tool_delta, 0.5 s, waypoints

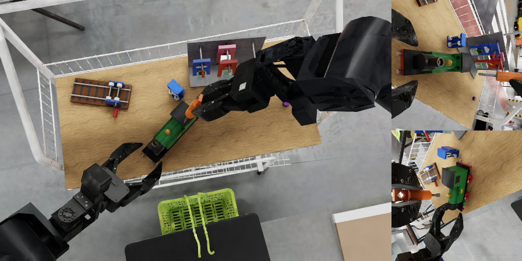R 3 734 224, -71 70 -8, -21 -32 -92, 19. L -106 875 151, 58 50 64, 74 0 -67, 65. Camera 979, 0 97 23, 100 0 0

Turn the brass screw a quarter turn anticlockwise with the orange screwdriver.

R500500500500500500481 L500497544501500500502
